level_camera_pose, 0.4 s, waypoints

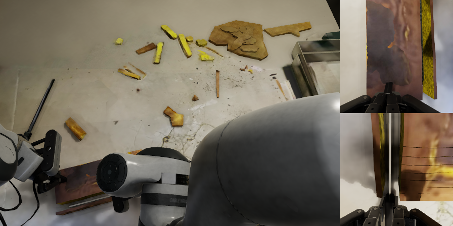R -37 752 108, 19 98 9, -28 -3 96, 17. L -338 714 111, 25 95 -17, 22 -22 -95, 0. Camera 772, 0 90 43, 100 0 0
R491688277519598509472497596017 L416679278525595483522478405000

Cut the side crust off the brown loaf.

R491686273520598505471500596000
